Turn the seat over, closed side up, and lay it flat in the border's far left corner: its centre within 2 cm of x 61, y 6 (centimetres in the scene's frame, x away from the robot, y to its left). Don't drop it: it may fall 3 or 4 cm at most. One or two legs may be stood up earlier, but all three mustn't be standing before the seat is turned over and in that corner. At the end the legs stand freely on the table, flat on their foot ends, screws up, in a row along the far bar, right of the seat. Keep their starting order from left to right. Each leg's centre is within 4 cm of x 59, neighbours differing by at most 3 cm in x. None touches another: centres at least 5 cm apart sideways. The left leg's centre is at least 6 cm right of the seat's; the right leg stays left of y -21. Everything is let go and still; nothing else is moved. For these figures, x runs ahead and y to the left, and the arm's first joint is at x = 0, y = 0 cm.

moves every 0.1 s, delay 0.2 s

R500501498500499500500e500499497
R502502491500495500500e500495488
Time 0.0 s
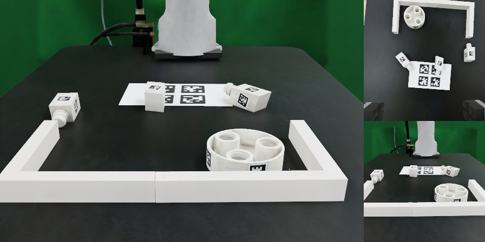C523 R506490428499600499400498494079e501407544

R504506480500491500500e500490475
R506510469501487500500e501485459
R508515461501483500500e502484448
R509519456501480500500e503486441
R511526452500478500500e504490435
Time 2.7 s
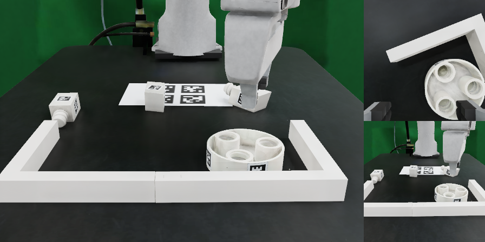C523 R523551374500600501464500407066e510420458

R500512497499500500487
R500512498499500500487
R500513499500500500487
R500513499500500500488
R500512497500500500487
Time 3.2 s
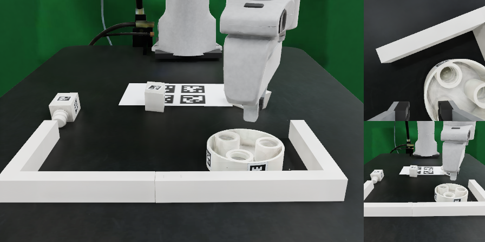C523 R523557374500600500464500407030e510424454

R500512498499500500490
R500513498500500500509
R500513499
R500513499
R500509498
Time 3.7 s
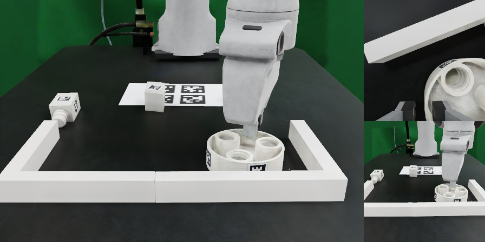C523 R523562374500600501464501407017e510427451

R500507499
R500503498499500500494
R500501499499500500494
R500501499500500500492
R500501500500500500495
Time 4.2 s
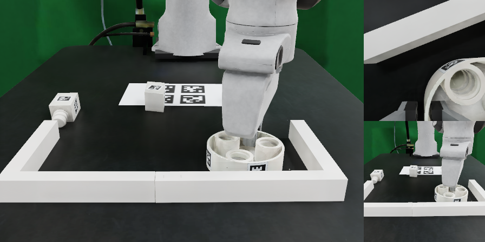C523 R523566373500600501464501407009e511429449

R500501499500500500495
hold
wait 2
R501494500503503496504
R502487501505506492500
R502482501509509487500
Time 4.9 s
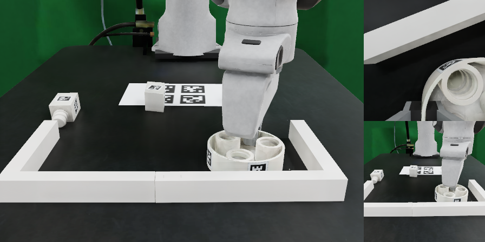C523 R523566373501600501464501407004e510429449

R502480500509510486500
R504482498510511485500
R505482497510511486500
R506482498510510485500
R505482496509510485500
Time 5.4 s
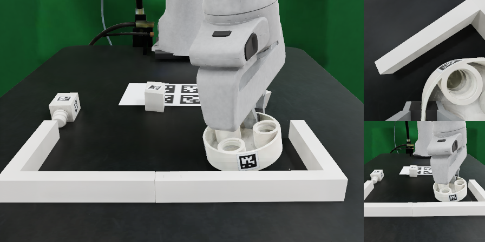C523 R523558373523596513450523417004e501427450

R505483496509511485500
R505483496509510485500
R506483495509510485500
R506482495510511486500
R506483494510511486500
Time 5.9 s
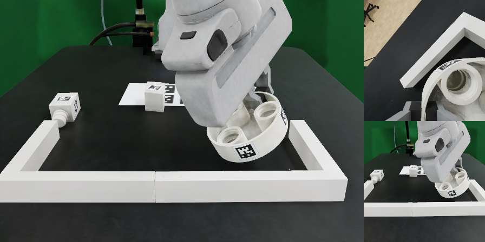C523 R525550371550584521445550433004e493428450

R506482494509510486500
R506483493509511485500
R506483493509511485500
R507484492509511485500
R508484492509510486500
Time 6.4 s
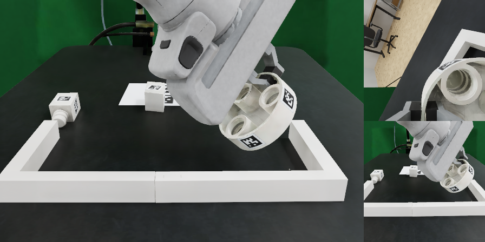C523 R528542368573565522449573455004e486431449

R510486490509510486500
R510488489510511486500
R511496488509511485500
R511502489509511485500
R509507491508510487500
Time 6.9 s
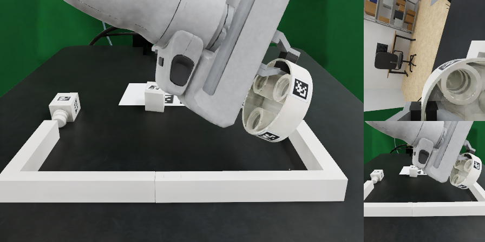C523 R532536364590541514463590478004e480436447

R506506494507508489500
R504503496505506491500
R502500498503504495500
R502501498502503496500
R503501498502503496500
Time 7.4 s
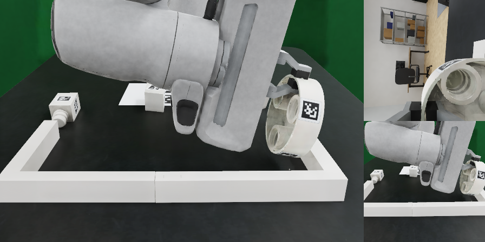C523 R535540360598522504479598494004e476445443

R504504498503503495500
R502505498503504495500
R502501497502503496500
R501498498
R501497499
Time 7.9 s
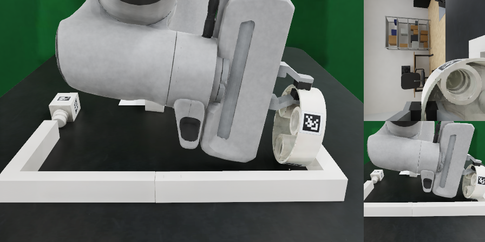C523 R536543360599515500485599500004e474448442

R501497499
R501498500
R501498500
R500498500
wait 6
R500504501
R499508501
R499507500500500500518
R500504499500500499518
R501500498499500500514
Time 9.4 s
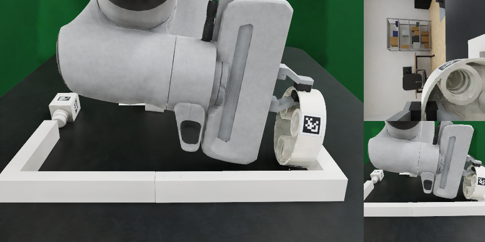C523 R536544360599514499486599501006e473449442

hold
hold
hold
hold
hold
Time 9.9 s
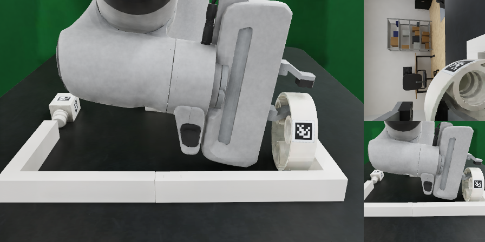C523 R536544360599514499486599500021e474449442

R494503500500500508500
R489504500500500517500
R484501501501500522500
R484498502501499521500
R489499503500499520540
R495496502500500520540
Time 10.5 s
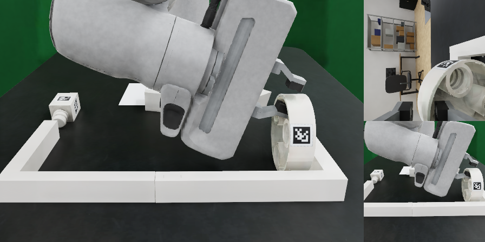C523 R531545359593536498464593500021e479442444

R506493502501500521540
R511495502501500522523
R512506502501500521511
R510513502500500521500
R505521501500500521500
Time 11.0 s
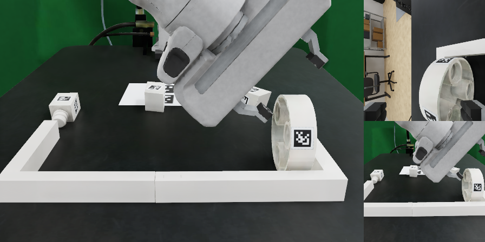C523 R532543359574567499433574501075e490431448

R501524500500500521500
R490514501501500519494
R481503500501500518494
R475490500501500510494
R476487502501500503487
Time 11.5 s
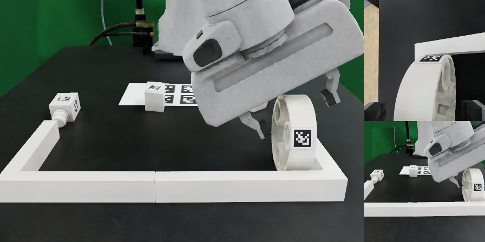C523 R533552359546589499411546501069e502430448

R476495502501500496487
R476500501500500494487
R481507501500499491500
R483511500500499490491
R488513499500500491510
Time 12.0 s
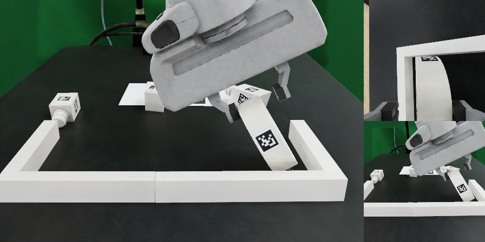C523 R521549360546589500411546501048e499428450

R491511499499500492513
R496511499500500493511
R495513499500500492500
R496516499500500493500
R500514499500500494500
